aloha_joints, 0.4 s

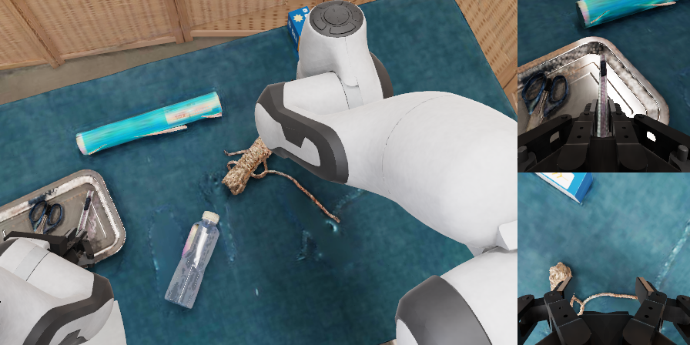R joints 28 14 -21 -128 7 140 7, 536 -192 118, -2 -2 -100, -77 -64 3, 71. L joints -9 13 17 -150 -133 151 110, 451 293 42, 62 -23 -75, -33 -94 2, 11. Camera 169 3 995, 33 -8 -94, -23 -97 0
[-0.158, 0.223, 0.299, -2.623, -2.319, 2.629, 1.916, 0.13, 0.488, 0.251, -0.373, -2.240, 0.121, 2.449, 0.122, 0.84]

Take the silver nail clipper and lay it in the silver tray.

[-0.154, 0.272, 0.307, -2.595, -2.349, 2.598, 1.957, 0.00, 0.462, 0.298, -0.351, -2.216, 0.171, 2.486, 0.063, 0.84]
